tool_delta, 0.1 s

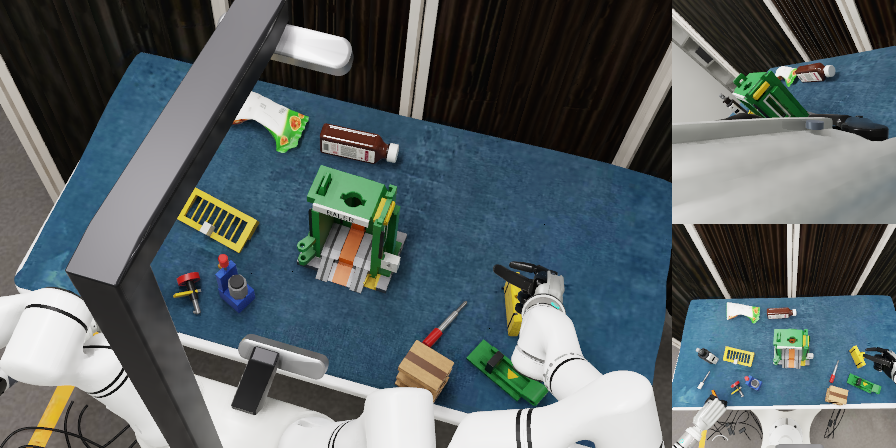R 275 1268 646, -61 20 77, 70 60 39, 38, tips -14 74 140, -26 128 140, -27 81 80, -45 84 77, -63 89 72. L -373 1451 662, -15 90 42, 95 1 32, 37, tips 12 73 141, 25 128 140, 30 85 81, 49 88 78, 67 93 74. Camera 1502, 0 87 50, 100 0 0

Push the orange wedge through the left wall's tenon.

R510515484497491483507t500500500i500499500 L500502503500500500497t500499500i500500500r500500500
